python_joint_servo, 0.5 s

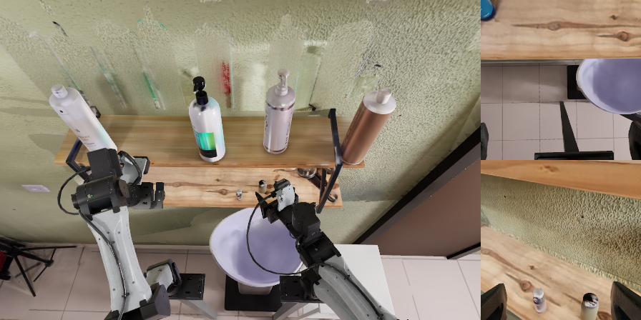R joints 29 35 19 5 -3 0, 252 -79 220, 83 52 -19, 53 -85 0, 71. L joints 21 63 91 -93 10 19, 186 271 310, 45 -1 -89, -1 -100 1, 98. Camera -144 -17 990, 55 3 -83, 2 -100 -2
right.servo_j([0.513, 0.606, 0.330, 0.085, -0.047, -0.008])
right.gripper.move(0.071)
left.servo_j([0.370, 1.092, 1.580, -1.620, 0.176, 0.339])
left.gripper.move(0.098)

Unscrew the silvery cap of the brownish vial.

right.servo_j([0.588, 1.293, 0.345, 0.435, -0.082, -0.044])
right.gripper.move(0.050)
